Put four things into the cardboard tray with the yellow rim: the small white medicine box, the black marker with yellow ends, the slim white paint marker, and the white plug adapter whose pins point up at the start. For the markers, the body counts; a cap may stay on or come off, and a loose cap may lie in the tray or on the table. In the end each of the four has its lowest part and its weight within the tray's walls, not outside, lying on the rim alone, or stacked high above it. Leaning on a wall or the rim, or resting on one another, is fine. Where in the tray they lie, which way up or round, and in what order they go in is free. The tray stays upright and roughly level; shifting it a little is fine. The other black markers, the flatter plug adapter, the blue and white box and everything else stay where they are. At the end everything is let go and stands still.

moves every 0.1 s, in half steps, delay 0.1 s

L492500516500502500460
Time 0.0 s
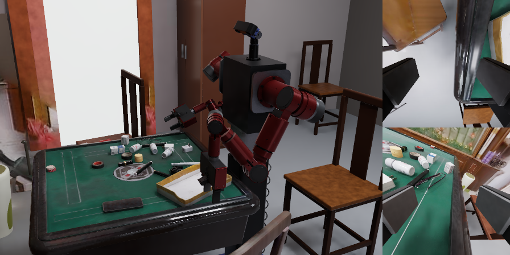C520 R465689785413538469457469585078e590656830 L519687574496600501466498594078e563666587

L482500532501506503460
L463502565503516503474
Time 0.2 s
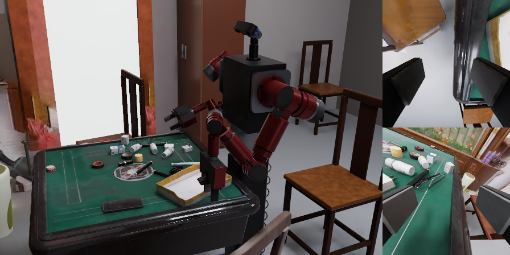C520 R465689785413538469457469585078e590656830 L518687577496600501468497595041e562666589

L449504592502522505494
L440502610502530507500
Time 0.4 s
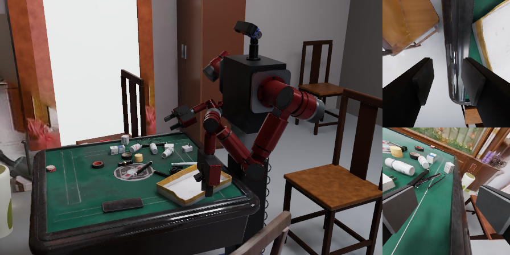C520 R465689785413538469457469585078e590656830 L512687587494600503476496597035e560666593

L437502617504536508500
L435502617503540510500
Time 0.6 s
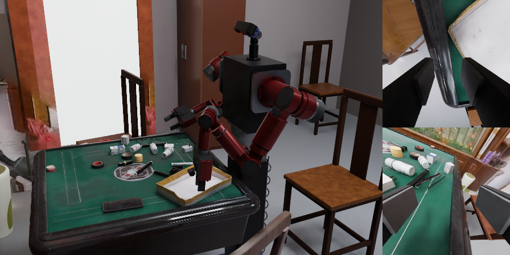C520 R465689785413538469457469585078e590656830 L505688599492600505489494599035e557665598

L435502617502544511500
L438502616500544511500
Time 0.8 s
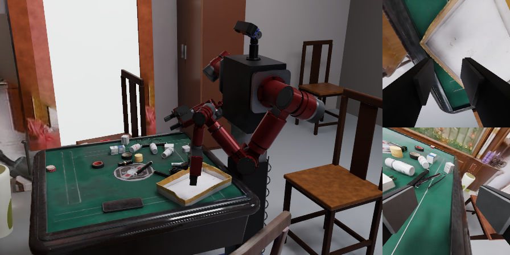C520 R465689785413538469457469585078e590656830 L498688612488599507506494600035e554664602

L438502616500544511500
L436500615500542513500
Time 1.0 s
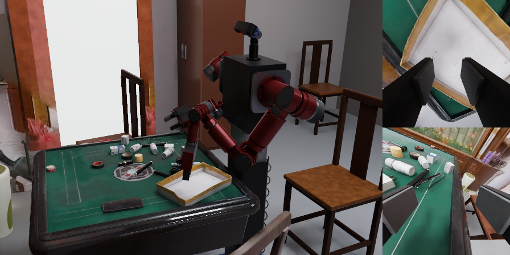C520 R465689785413538469457469585078e590656830 L491688624485598509522494597035e551662606

L436500615500540513500
L438502616498538510500
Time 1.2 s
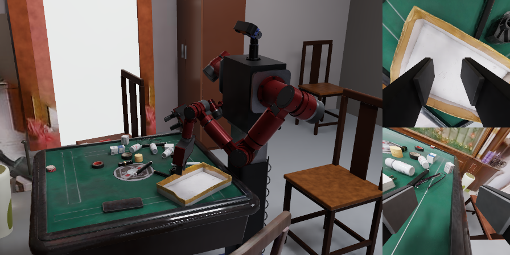C520 R465689785413538469457469585078e590656830 L484689636482598512537496593035e548658610

L439504614498534510500
L446512595499524508500
